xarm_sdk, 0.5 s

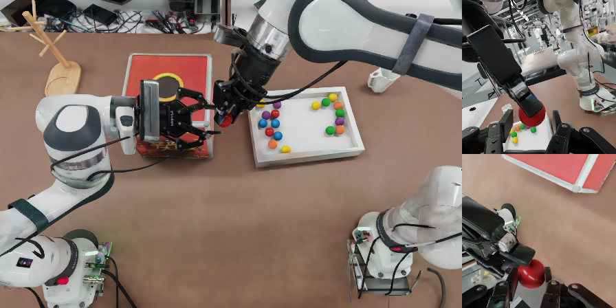R 241 -4 483, -35 46 -82, 29 -78 -56, 34. L 241 15 473, 1 -98 -20, -94 5 -34, 51. Camera -73 23 1027, 38 -5 -92, -9 -100 2
right.set_servo_cartesian([241.2, -4.3, 482.7, -145.6, 8.2, 25.8])
right.set_gripper_position(345)
left.set_servo_cartesian([241.4, 15.5, 472.6, -120.5, -67.1, -150.7])
left.set_gripper_position(515)

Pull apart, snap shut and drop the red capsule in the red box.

right.set_servo_cartesian([239.7, -6.0, 483.1, -145.3, 8.3, 26.0])
right.set_gripper_position(3)
left.set_servo_cartesian([241.1, 14.5, 472.5, -120.6, -67.1, -150.7])
left.set_gripper_position(519)
